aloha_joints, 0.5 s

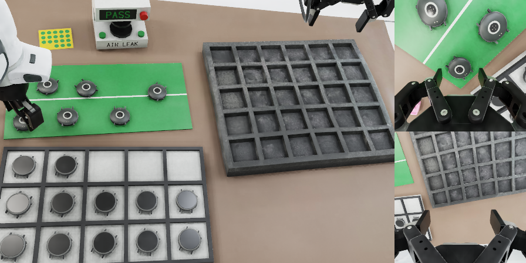R joints 4 -2 0 -95 0 94 10, 544 -351 342, 0 0 -100, -7 -100 0, 87. L joints -19 9 -3 -128 0 137 24, 517 240 31, 1 -1 -100, -68 -73 0, 70. Camera 3 -1 858, 51 -15 -85, -4 -99 15
[-0.329, 0.163, -0.054, -2.232, 0.002, 2.398, 0.426, 0.80, 0.076, -0.036, 0.001, -1.664, 0.000, 1.632, 0.180, 1.00]

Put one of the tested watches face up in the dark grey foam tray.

[-0.336, 0.190, -0.049, -2.234, 0.015, 2.426, 0.387, 0.80, 0.076, -0.036, 0.001, -1.664, 0.000, 1.632, 0.180, 1.00]
